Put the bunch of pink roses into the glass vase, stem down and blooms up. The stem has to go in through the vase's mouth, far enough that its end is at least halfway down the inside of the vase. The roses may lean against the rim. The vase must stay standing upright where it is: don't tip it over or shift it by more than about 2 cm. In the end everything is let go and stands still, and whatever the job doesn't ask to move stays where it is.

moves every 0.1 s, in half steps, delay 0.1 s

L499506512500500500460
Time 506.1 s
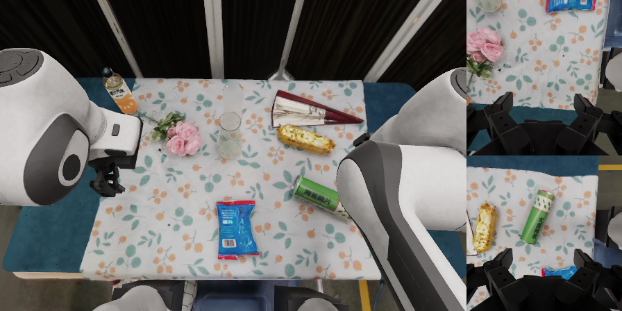C568 R568644291502600498492498400085e556557174 L440645300499600499495499400085e433558184

L496512525500500500460
L493524552500504500461
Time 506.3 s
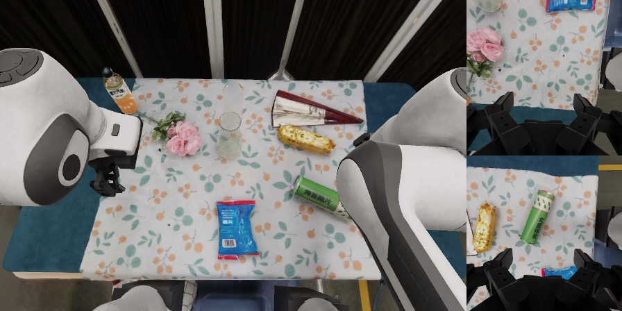C568 R568644291502600498492498400085e556557174 L440645300499600499495499400069e433557184

L488538574498506499476
L486544580497508500490
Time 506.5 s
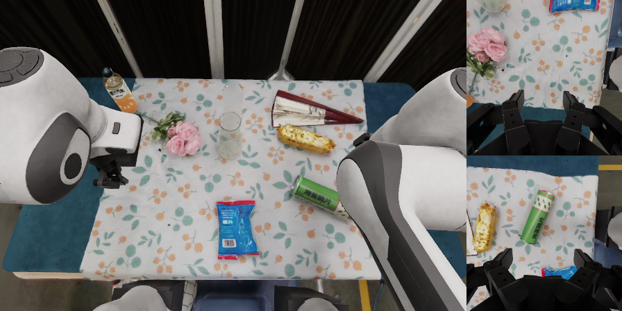C568 R568644291502600498492498400085e556557174 L440646304499600501495501400045e433556187

L482552589494512501500
L481554594493516502500
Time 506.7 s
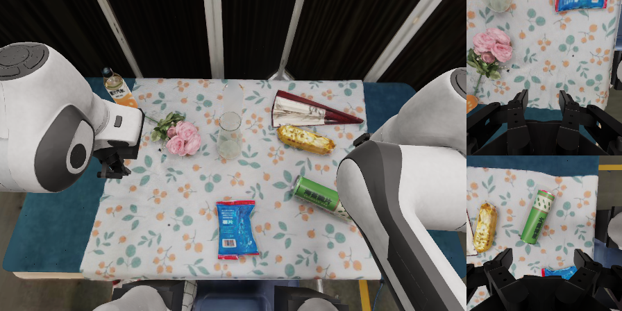C568 R568644291502600498492498400085e556557174 L439649309500600501493501400045e433554193

L479554600495520504500
L478556601496522502500
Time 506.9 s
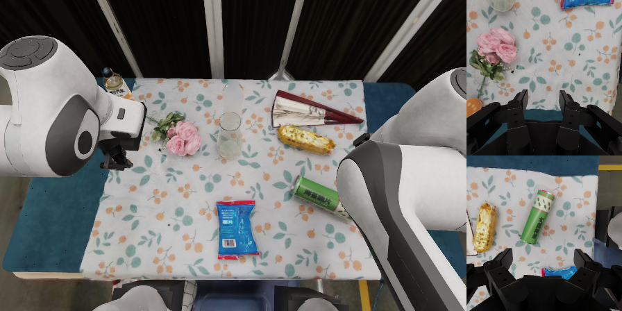C568 R568644291502600498492498400085e556557174 L438652315500600501489501401045e433552202

L478556601496522502500
L477556599496524502500
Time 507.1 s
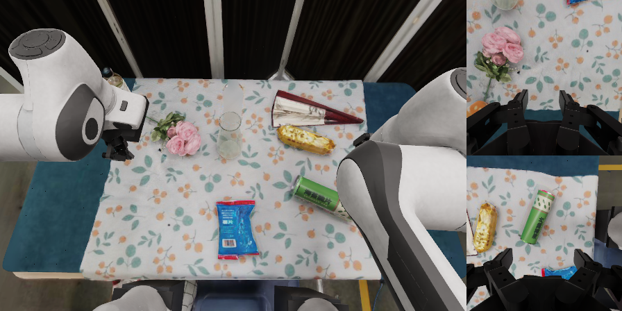C568 R568644291502600498492498400085e556557174 L437656322500600501484501401045e433550210

L480558598498524503500
L482558599498524503500
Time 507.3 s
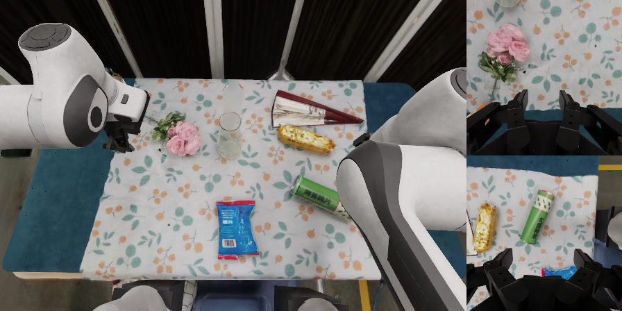C568 R568644291502600498492498400085e556557174 L435659329500600501479501402045e434550218

L484560599498524503500
L486560597498524503500
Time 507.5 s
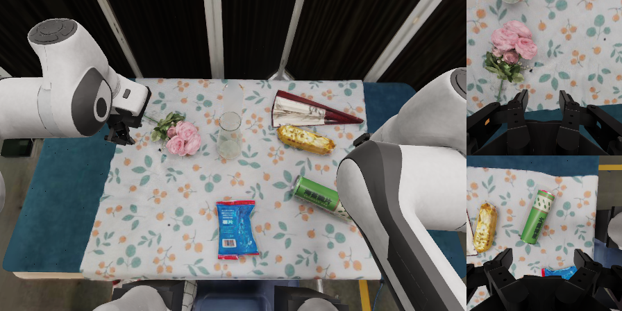C568 R568644291502600498492498400085e556557174 L434663335500600501474501403045e434550226

L486562597499524502500
L486564597499524502500
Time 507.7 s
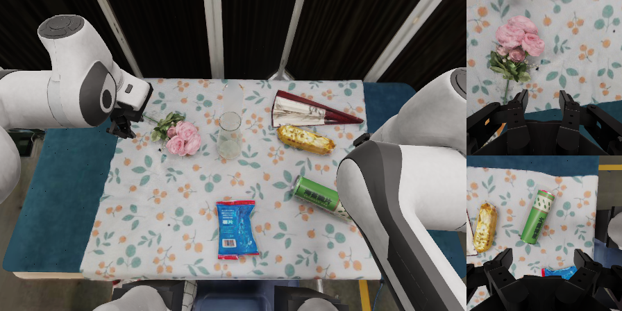C568 R568644291502600498492498400085e556557174 L433667341499600501469501405045e434552234

L487566596497522500500
L488568594497522500500
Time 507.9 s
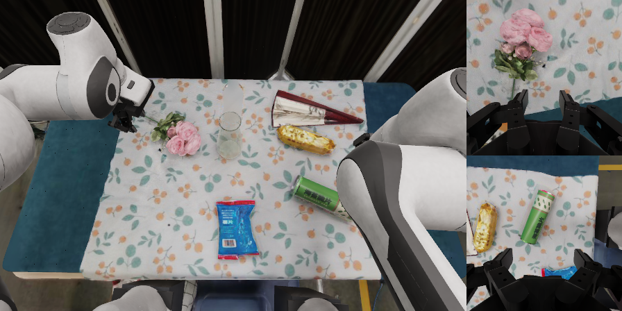C568 R568644291502600498492498400085e556557174 L432671347499600501463501407045e434553241

L490570595498522499500
L489574593500522497500
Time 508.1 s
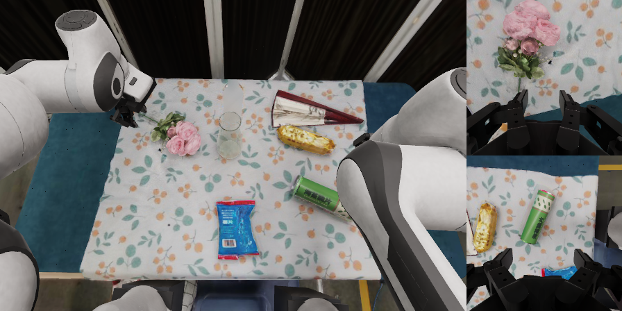C568 R568644291502600498492498400085e556557174 L431675354498600501458500409045e435556249

L489578590500520497500
L489576583500518497500
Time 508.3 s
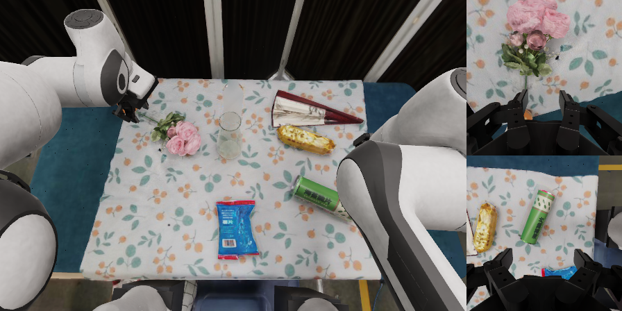C568 R568644291502600498492498400085e556557174 L430679359498600501453500411045e435559255

L496562565499512494500
L498556552499510494500
